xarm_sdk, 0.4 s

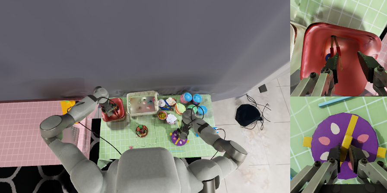R 255 -274 48, -29 10 -95, 31 95 1, 18. L 455 265 163, -7 -1 -100, -46 89 2, 33. Camera 69 -4 1486, 36 0 -93, -4 -100 -1
right.set_servo_cartesian([254.8, -273.5, 48.2, 179.7, -17.8, 162.2])
right.set_gripper_position(154)
left.set_servo_cartesian([454.9, 265.4, 162.6, 178.7, -4.2, -152.5])
left.set_gripper_position(279)

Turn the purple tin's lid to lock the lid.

right.set_servo_cartesian([254.7, -275.1, 48.0, 180.1, -17.7, 171.3])
right.set_gripper_position(143)
left.set_servo_cartesian([455.2, 265.2, 162.4, 178.8, -4.1, -152.5])
left.set_gripper_position(285)
